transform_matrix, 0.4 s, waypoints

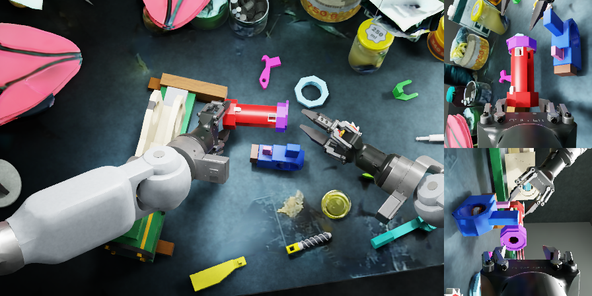R 473 -224 115, 75 66 -9, 9 4 100, 68. L 527 -85 88, 52 -52 -67, -70 19 -69, 56. Camera 91 33 1278, 30 -7 -95, -23 -97 0
right matrix: -0.659 0.087 0.747 0.473 0.751 0.040 0.659 -0.224 0.028 0.995 -0.092 0.115; gripper: 0.068
left matrix: -0.486 -0.701 0.522 0.527 -0.831 0.187 -0.524 -0.085 0.270 -0.688 -0.673 0.088; gripper: 0.056

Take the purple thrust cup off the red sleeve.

right matrix: -0.657 0.088 0.748 0.463 0.753 0.043 0.656 -0.223 0.026 0.995 -0.095 0.096
left matrix: -0.488 -0.700 0.521 0.527 -0.830 0.187 -0.525 -0.085 0.270 -0.689 -0.673 0.088; gripper: 0.015
